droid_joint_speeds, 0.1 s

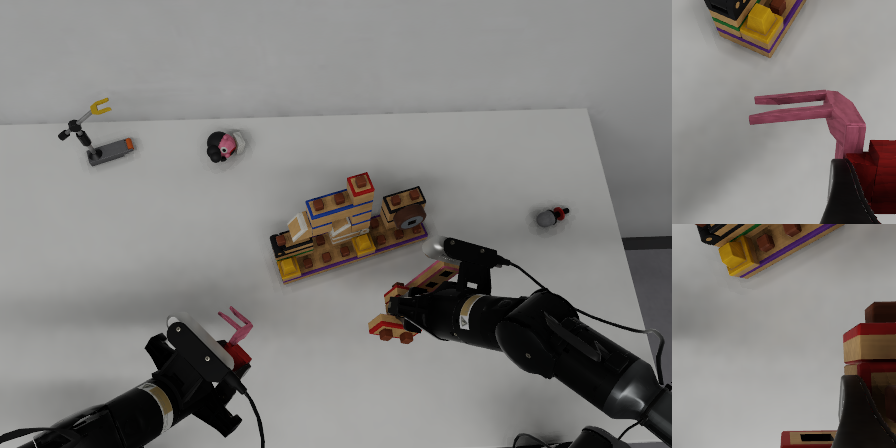R joints 37 66 -38 11 33 40, 208 -112 152, 36 43 -83, -6 -88 -48, 31. L joints -57 48 -22 25 28 -28, 154 126 142, 49 -47 -73, -73 -68 -5, 37. Camera 5 1 853, 43 -3 -90, -6 -100 1

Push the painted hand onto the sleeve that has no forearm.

[0.04, 0.17, -0.04, 0.23, -0.10, 0.51, 0.80, -0.75, 0.39, -0.41, 0.89, 0.69, -0.65, 0.74]
